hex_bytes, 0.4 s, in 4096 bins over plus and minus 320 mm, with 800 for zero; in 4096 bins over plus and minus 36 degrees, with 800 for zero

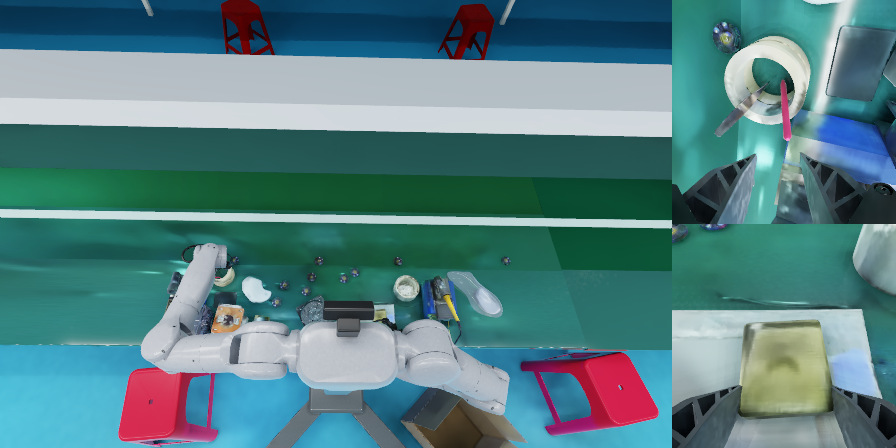R 213 1419 312, -1 76 65, 100 0 2, 50. L -476 1269 474, -33 93 16, 9 20 -97, 30. Camera 1436, 2 88 48, 100 -2 0

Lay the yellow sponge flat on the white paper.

8028028038008008002D8800800800800800800A2A
